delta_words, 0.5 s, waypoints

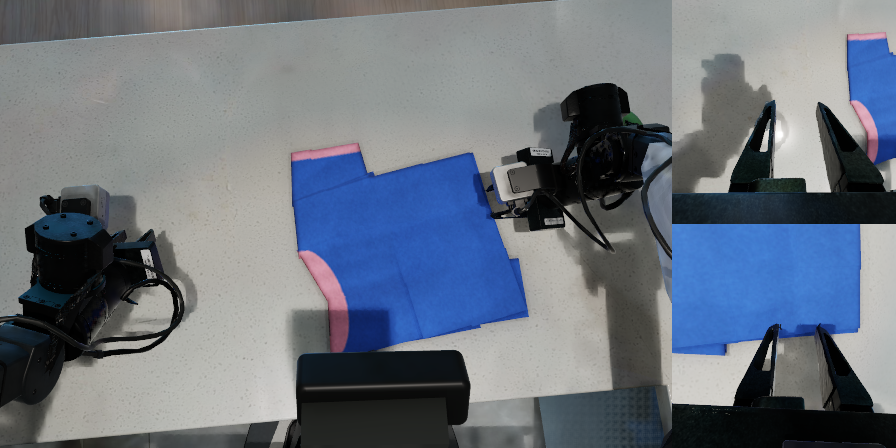R 222 947 273, -58 81 2, -13 -12 98, 29. L -232 819 193, 12 76 63, 99 -17 2, 31. Camera 1014, 0 97 25, 100 0 0

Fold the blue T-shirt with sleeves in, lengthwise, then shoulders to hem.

R left 49 up 1 away 72 tipaway 10 ccw 3 tipright 28 open 1 L right 146 down 123 away 62 tipnear 31 ccw 3 tipleft 10 close 1
